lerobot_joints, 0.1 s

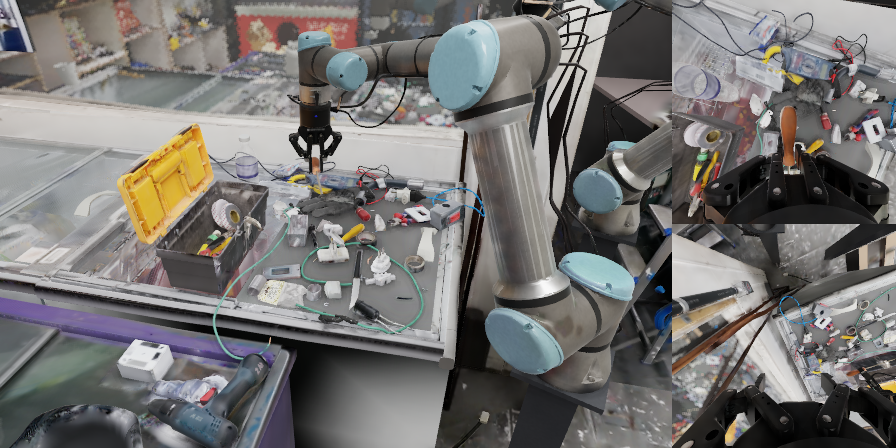R joints 76 -125 111 -105 -83 -11, 379 -231 418, 50 0 -87, 2 100 1, 88. L joints 67 -62 76 -103 -90 -152, 677 162 178, 0 1 -100, -78 -63 -1, 23. Camera 26 1079 708, 46 -71 -53, -84 -54 0
{"right_j1.pos": 75.6, "right_j2.pos": -125.4, "right_j3.pos": 111.1, "right_j4.pos": -104.8, "right_j5.pos": -83.0, "right_j6.pos": -11.1, "right_grip.pos": 100, "left_j1.pos": 66.6, "left_j2.pos": -62.5, "left_j3.pos": 75.7, "left_j4.pos": -103.3, "left_j5.pos": -89.6, "left_j6.pos": -151.9, "left_grip.pos": 26}

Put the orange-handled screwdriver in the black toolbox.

{"right_j1.pos": 75.6, "right_j2.pos": -125.4, "right_j3.pos": 111.1, "right_j4.pos": -104.8, "right_j5.pos": -83.0, "right_j6.pos": -11.1, "right_grip.pos": 100, "left_j1.pos": 70.9, "left_j2.pos": -59.7, "left_j3.pos": 71.7, "left_j4.pos": -101.9, "left_j5.pos": -89.6, "left_j6.pos": -173.5, "left_grip.pos": 0}
